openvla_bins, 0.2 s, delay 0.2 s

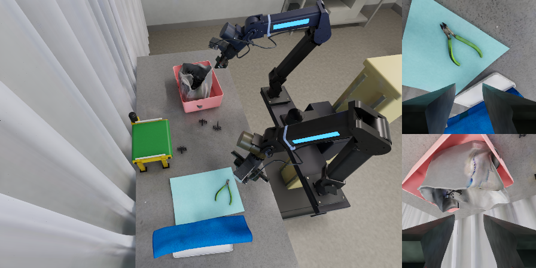R 82 -336 976, -48 27 84, -43 76 -49, 38. L 163 179 822, -33 74 59, 71 61 -37, 34. Camera 934, 0 -54 -84

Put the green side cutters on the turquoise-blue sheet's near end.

128 128 128 128 128 128 116 128 128 129 128 128 128 103
